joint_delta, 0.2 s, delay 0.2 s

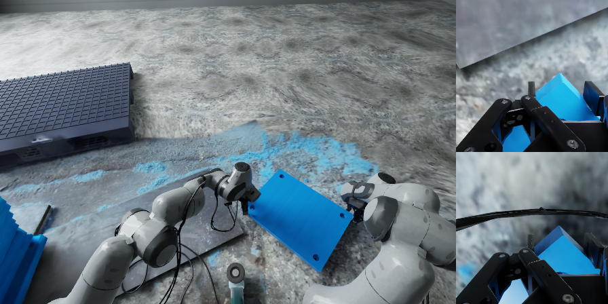R joints -42 26 8 -122 -1 146 -123, 471 -700 44, 0 6 -100, -100 0 0, 58. L joints -36 56 -11 -69 6 123 45, 538 -153 46, -5 -6 -100, 100 0 -5, 58. Camera -47 -65 1133, 68 -1 -73, -3 -100 -2

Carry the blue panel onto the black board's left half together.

R500435522485524442504460 L509452480486484483502460
